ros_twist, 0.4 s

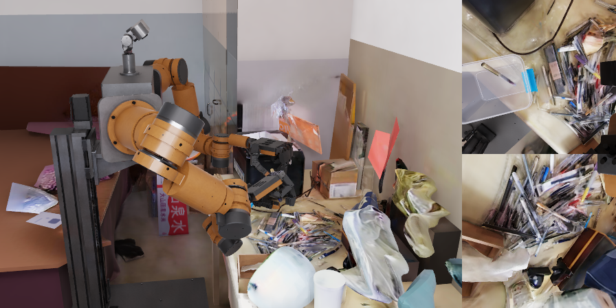R 474 -96 175, 55 -1 -84, -80 27 -53, 31, tips -98 -79 144, -92 -109 149, -67 -124 144, -37 -90 42, -19 -109 34. L 465 46 224, -10 -32 -94, 100 -3 -9, 4, tips -102 84 139, -90 103 136, -48 92 126, -37 90 42, -18 109 36. Camera 32 -1706 984, 13 93 -34, 99 -14 0

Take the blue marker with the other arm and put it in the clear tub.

right_twist: {linear: {x: 0.155, y: -0.195, z: -0.184}, angular: {x: -0.08, y: 0.67, z: -0.49}}
right_gripper: {position: 0.030}
right_thumb: {thumb_x: 0.000, thumb_y: 0.000, thumb_z: 0.000}
right_index: {index_x: 0.000, index_y: 0.000, index_z: 0.000}
right_middle: {middle_x: 0.000, middle_y: 0.000, middle_z: 0.000}
right_ring: {ring_x: 0.000, ring_y: 0.000, ring_z: 0.000}
right_little: {little_x: 0.000, little_y: 0.000, little_z: 0.000}
left_twist: {linear: {x: -0.038, y: 0.066, z: 0.046}, angular: {x: 0.45, y: -0.39, z: -0.17}}
left_gripper: {position: 0.003}
left_thumb: {thumb_x: 0.000, thumb_y: 0.000, thumb_z: 0.000}
left_index: {index_x: 0.000, index_y: -0.001, index_z: -0.002}
left_middle: {middle_x: 0.000, middle_y: 0.000, middle_z: 0.000}
left_ring: {ring_x: 0.000, ring_y: 0.000, ring_z: 0.000}
left_little: {little_x: 0.000, little_y: 0.000, little_z: 0.000}
